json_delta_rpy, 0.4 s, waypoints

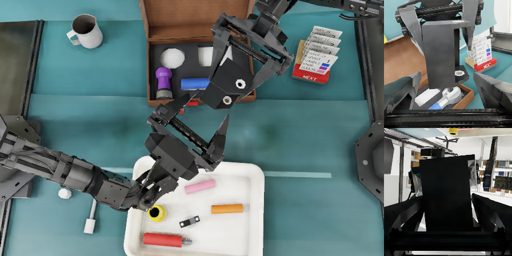R 106 -62 223, -75 53 -40, -53 -84 -10, 58. L 68 -28 198, 80 -60 2, -58 -78 -22, 68. Camera -159 -11 792, 30 3 -95, 2 -100 -2

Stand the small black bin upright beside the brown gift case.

{"right": {"position": {"x": 0.1, "y": 0.2, "z": 2.4}, "rotation": {"roll": 0.4, "pitch": -0.3, "yaw": 0.1}, "grip": 0.26}, "left": {"position": {"x": 22.1, "y": -6.0, "z": -8.4}, "rotation": {"roll": 0.0, "pitch": -0.1, "yaw": 2.2}}}
